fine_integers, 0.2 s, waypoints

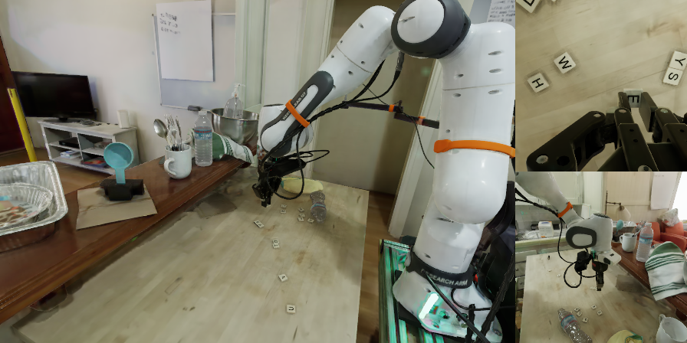R 495 -144 58, 0 1 -100, 35 94 1, 17. Camera 223 631 521, 34 -86 -39, -92 -39 5
49461,-14440,5802,-5638,-30893,-104,1735

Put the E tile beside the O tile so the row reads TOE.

47374,-11674,6206,-8264,-30275,24,24
